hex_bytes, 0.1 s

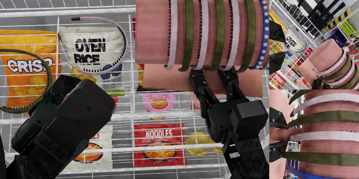R 145 740 362, -20 18 96, 98 0 21, 26. L -79 600 241, 19 65 74, 74 40 -54, 24. Camera 772, 0 93 37, 100 0 0

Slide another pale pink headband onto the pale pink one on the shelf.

800800800800800800FFF89C8557FF806819756BA8
